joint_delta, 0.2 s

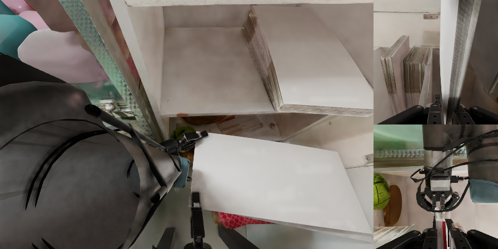R joints 146 -39 132 -93 147 -90, 331 76 -47, 100 -2 0, 0 0 100, 13. L joints 75 -38 117 -78 -217 90, 534 29 -49, 38 -92 -1, -1 0 -100, 13. Camera 346 110 410, 46 -4 -89, -5 -100 2

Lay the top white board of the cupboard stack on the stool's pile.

R499505498498502500488 L500500500499501500487
